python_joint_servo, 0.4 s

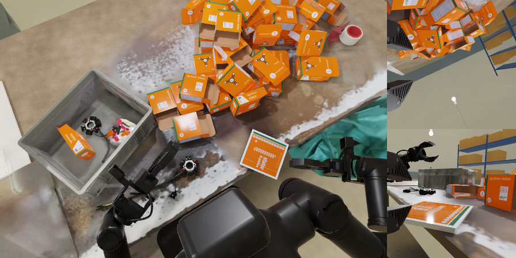R joints 58 -22 -61 -102 -45 77 99, 84 -414 58, 62 77 -14, -6 -13 -99, 41. L joints 9 22 -2 -133 104 51 8, 344 -30 222, 37 -93 3, -40 -13 91, 50. Camera 133 19 981, 28 -17 -94, -51 -86 0
right.servo_j([1.014, -0.377, -1.066, -1.781, -0.787, 1.345, 1.724])
right.gripper.move(0.041)
left.servo_j([0.159, 0.386, -0.033, -2.323, 1.821, 0.893, 0.137])
left.gripper.move(0.050)

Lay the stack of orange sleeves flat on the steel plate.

right.servo_j([0.978, -0.414, -0.928, -1.579, -0.779, 1.195, 1.719])
left.servo_j([0.159, 0.404, -0.047, -2.327, 1.823, 0.872, 0.132])
